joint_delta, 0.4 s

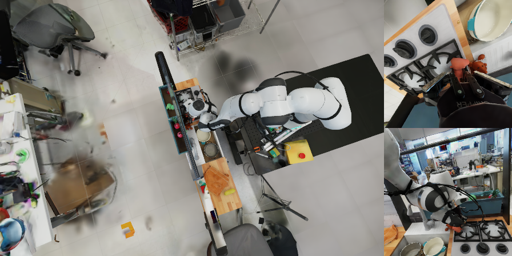R joints -10 64 -9 -88 19 162 -7, 660 -235 156, 15 -7 -99, 42 91 0, 25. Camera 721 45 1360, -4 -15 -99, -96 27 0

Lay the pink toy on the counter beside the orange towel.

R500488500483502505496475
